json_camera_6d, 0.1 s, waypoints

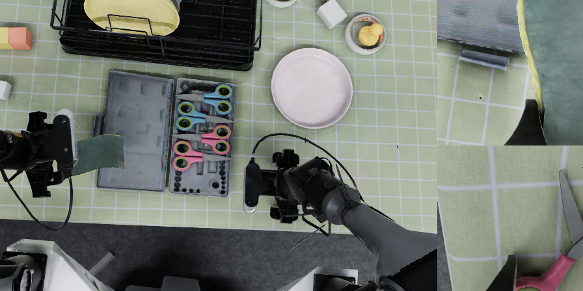R 127 88 861, -8 16 98, 6 -98 17, 84. L -280 23 750, 26 12 96, 11 98 -16, 53. Camera 864, 9 -15 -98
{"right": {"position": [0.127, 0.088, 0.861], "rotation": [-0.994, -0.077, -0.072, 0.064, -0.983, 0.170], "gripper": 0.084}, "left": {"position": [-0.280, 0.023, 0.750], "rotation": [0.959, -0.142, -0.246, 0.106, 0.982, -0.156], "gripper": 0.053}}

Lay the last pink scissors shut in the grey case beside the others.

{"right": {"position": [0.127, 0.089, 0.862], "rotation": [-0.994, -0.079, -0.072, 0.066, -0.983, 0.170], "gripper": 0.066}, "left": {"position": [-0.280, 0.023, 0.750], "rotation": [0.959, -0.139, -0.245, 0.103, 0.983, -0.154], "gripper": 0.013}}
